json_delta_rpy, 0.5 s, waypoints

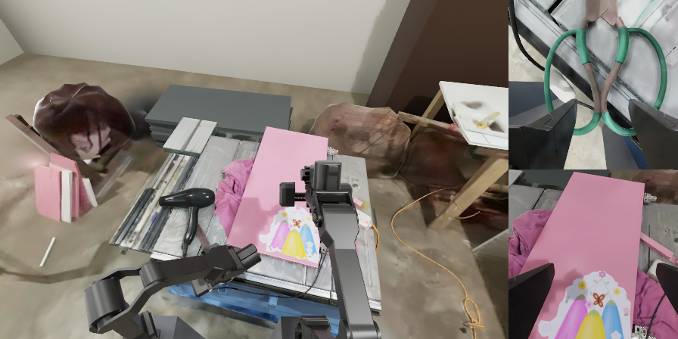R 349 -234 288, 77 -2 -64, -1 -100 2, 86. L 191 38 22, 28 19 -94, 51 -86 -2, 44. Camera -69 -69 857, 65 0 -76, 1 -100 1

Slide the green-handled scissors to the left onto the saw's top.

{"right": {"position": {"x": -0.1, "y": -0.2, "z": 0.3}, "rotation": {"roll": 0.0, "pitch": -0.1, "yaw": 0.0}}, "left": {"position": {"x": 4.0, "y": 2.0, "z": -12.0}, "rotation": {"roll": 0.0, "pitch": 0.1, "yaw": -0.2}, "grip": 0.51}}
